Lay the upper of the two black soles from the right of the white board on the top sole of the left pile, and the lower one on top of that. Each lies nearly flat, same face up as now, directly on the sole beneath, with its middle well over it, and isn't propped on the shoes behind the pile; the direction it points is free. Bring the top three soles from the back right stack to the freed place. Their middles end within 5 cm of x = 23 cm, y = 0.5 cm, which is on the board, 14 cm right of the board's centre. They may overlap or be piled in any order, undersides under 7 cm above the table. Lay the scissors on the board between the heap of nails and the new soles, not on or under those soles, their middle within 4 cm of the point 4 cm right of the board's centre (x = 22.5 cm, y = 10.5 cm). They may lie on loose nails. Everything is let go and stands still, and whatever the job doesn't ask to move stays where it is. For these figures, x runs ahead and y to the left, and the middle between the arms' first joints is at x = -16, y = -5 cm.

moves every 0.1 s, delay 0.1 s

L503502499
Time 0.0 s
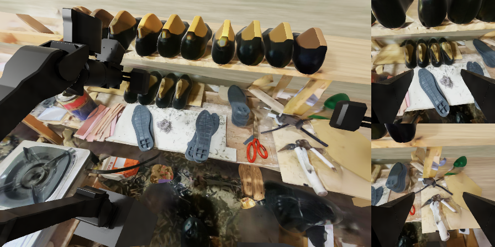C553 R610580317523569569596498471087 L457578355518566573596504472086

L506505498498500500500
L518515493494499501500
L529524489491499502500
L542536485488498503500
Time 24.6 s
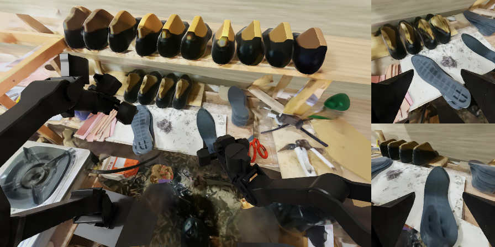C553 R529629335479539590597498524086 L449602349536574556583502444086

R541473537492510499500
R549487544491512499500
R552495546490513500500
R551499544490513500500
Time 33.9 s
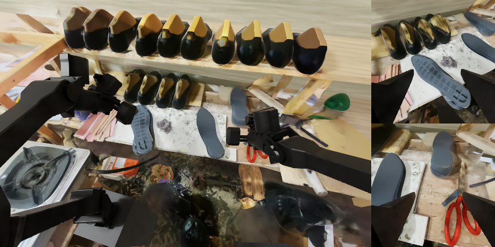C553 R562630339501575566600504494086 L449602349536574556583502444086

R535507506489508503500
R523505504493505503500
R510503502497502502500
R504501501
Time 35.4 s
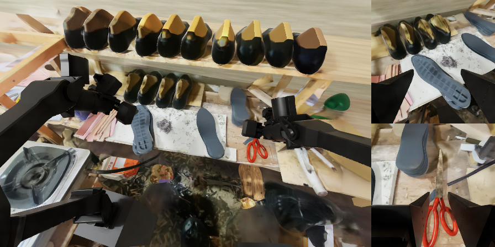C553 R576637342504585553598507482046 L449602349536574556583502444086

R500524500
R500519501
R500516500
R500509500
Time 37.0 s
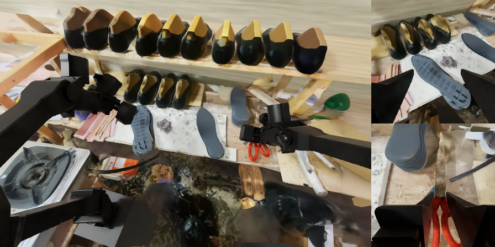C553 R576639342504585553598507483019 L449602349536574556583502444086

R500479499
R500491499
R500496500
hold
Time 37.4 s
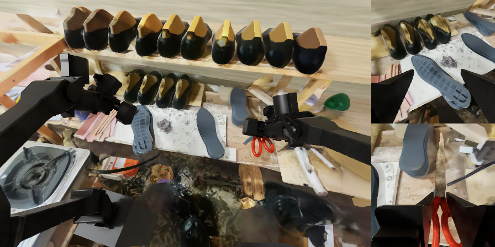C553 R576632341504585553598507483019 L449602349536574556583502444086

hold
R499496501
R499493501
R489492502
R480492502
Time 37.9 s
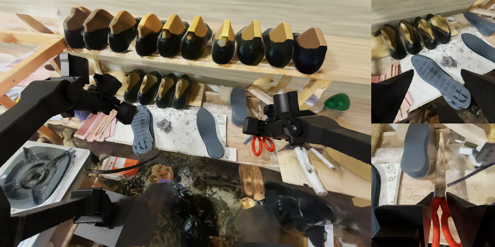C553 R574630342504585553598507483019 L449602349536574556583502444086

R459495505
R444498506
R432500507499499500490
R429499508
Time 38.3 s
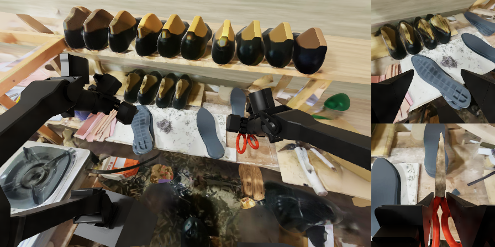C553 R557629344504585553598506483019 L449602349536574556583502444086

R428498509499499501490
R428498509
R429498508
R431498508500499500490
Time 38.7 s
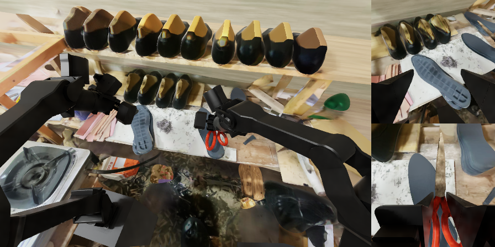C553 R525629348503585552599506484019 L449602349536574556583502444086

R435501507
R443504507
R460514505499500500490
R473523503
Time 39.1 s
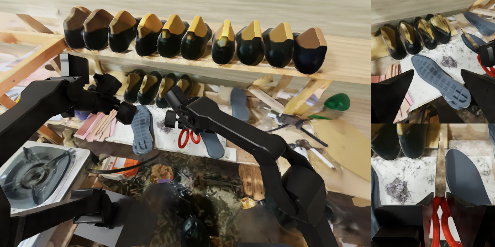C553 R502631350502586552599506486019 L449602349536574556583502444086

R488525503
R495522502
R498515501
R500509501
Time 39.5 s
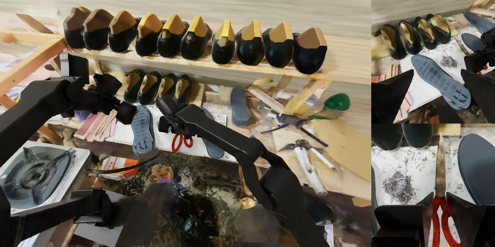C553 R499640351503586551599505486019 L449602349536574556583502444086

R500504500
hold
R501500500500500500521
R500501500500500500521
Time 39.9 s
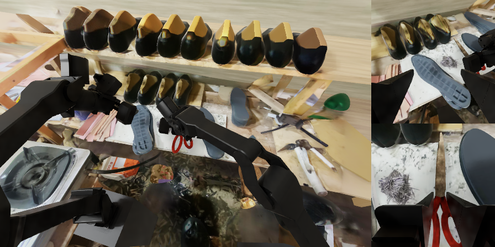C553 R499642350503586551599505486019 L449602349536574556583502444086

R500501501500500500519
hold
hold
hold
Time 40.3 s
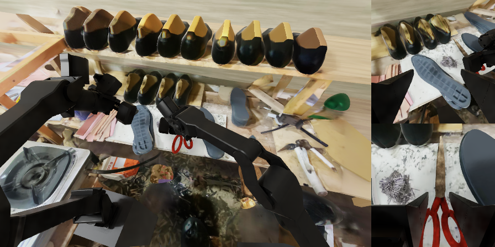C553 R499641351503586551599505486037 L449602349536574556583502444086

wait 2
R501497499
R501493497
R503482492
R506472488
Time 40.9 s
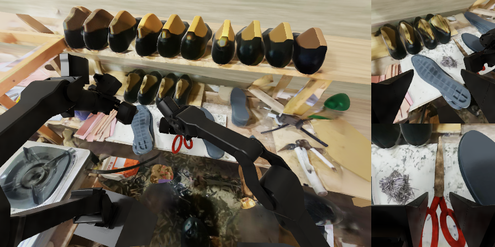C553 R499639350503586551599505486037 L449602349536574556583502444086

R514468485502500500540
R522471483503500499540
R538479479504499498534
R550482477505498497513
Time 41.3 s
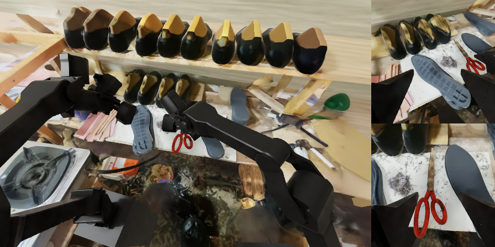C553 R506628344503585553599505486078 L449602349536574556583502444086

R560484475507497496500
R563483474507497497500
R564484473507497497500
R564483473508498497500
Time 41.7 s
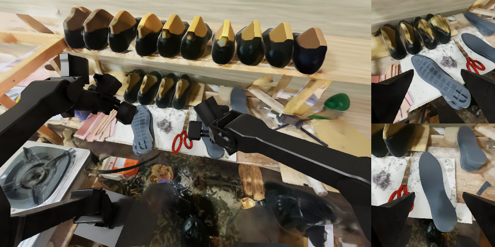C553 R533619333504579562600502491086 L449602349536574556583502444086

R557484476507498497500
R551487478506498497500
R534490485504498498500
R522494490503499499500
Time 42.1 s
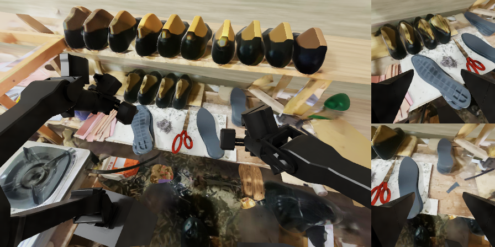C553 R552614325505573568600499493086 L449602349536574556583502444086

R510497495
R503499498
hold
hold
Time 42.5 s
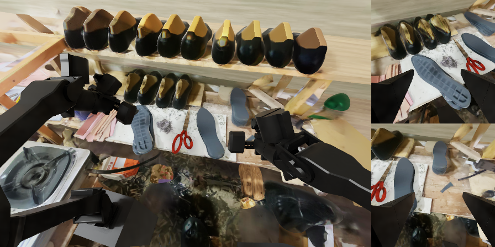C553 R556613323505572569600499494086 L449602349536574556583502444086

hold
hold
hold
hold
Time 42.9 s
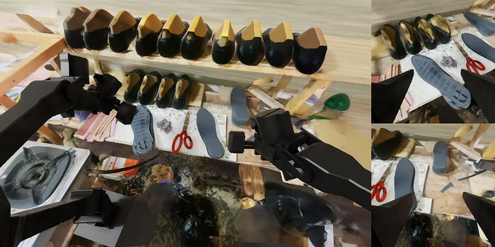C553 R555613323505572569600499494086 L449602349536574556583502444086

hold
hold
hold
hold
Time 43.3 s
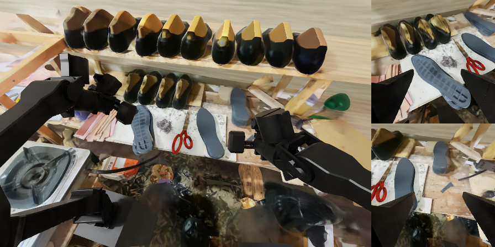C553 R555612323505572569600499494086 L449602349536574556583502444086

hold
hold
hold
hold
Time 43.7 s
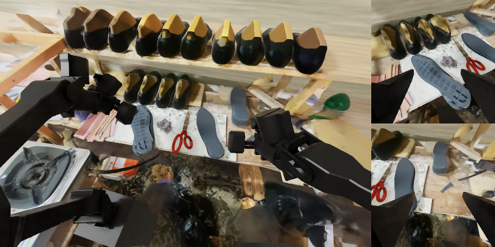C553 R555612323505572569600499494086 L449602349536574556583502444086

done
